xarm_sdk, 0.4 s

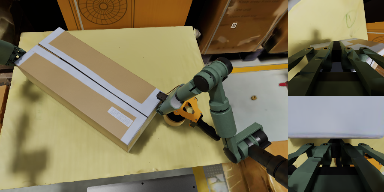R 453 -89 97, 19 19 -96, 75 -66 1, 0. L 746 483 100, 37 -34 -86, 65 -57 50, 0. Camera 148 67 860, 43 -11 -89, -12 -99 7
right.set_servo_cartesian([453.2, -88.8, 97.2, 179.2, -15.5, 48.8])
right.set_gripper_position(0)
left.set_servo_cartesian([746.1, 482.6, 100.0, 149.8, 0.7, 47.9])
left.set_gripper_position(0)

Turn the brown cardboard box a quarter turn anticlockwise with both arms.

right.set_servo_cartesian([467.7, -93.5, 99.3, 179.2, -15.6, 51.7])
left.set_servo_cartesian([727.8, 488.5, 100.5, 152.7, 2.1, 50.1])
